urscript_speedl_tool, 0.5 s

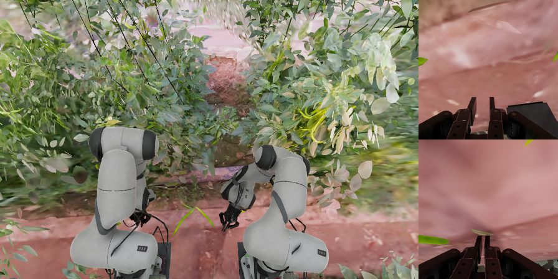R 115 1494 334, -37 70 -61, 85 0 -52, 7. L -352 1364 332, -9 91 -40, 98 0 -21, 23. Camera 1509, 2 84 54, 100 -2 0

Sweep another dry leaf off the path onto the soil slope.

speedl(in_tool([0.020, 0.000, -0.017, -0.04, 0.00, -0.03]), a=5) # right
rq_move(233) # right
speedl(in_tool([0.000, 0.000, 0.000, 0.00, 0.00, 0.00]), a=5) # left
rq_move(191) # left
